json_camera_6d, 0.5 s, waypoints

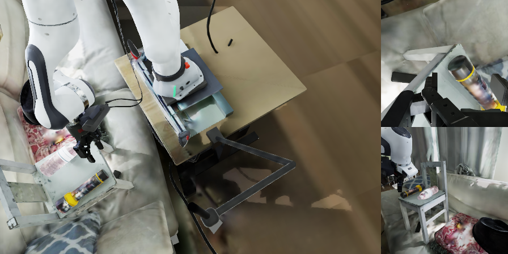R -362 106 1018, 27 78 56, -17 61 -77, 67. Camera 1358, 0 -39 -92
{"arm": {"position": [-0.362, 0.106, 1.018], "rotation": [0.949, -0.109, -0.296, -0.170, 0.614, -0.771], "gripper": 0.067}}

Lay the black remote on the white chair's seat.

{"arm": {"position": [-0.377, 0.073, 1.043], "rotation": [0.437, 0.432, -0.789, -0.899, 0.248, -0.362], "gripper": 0.067}}
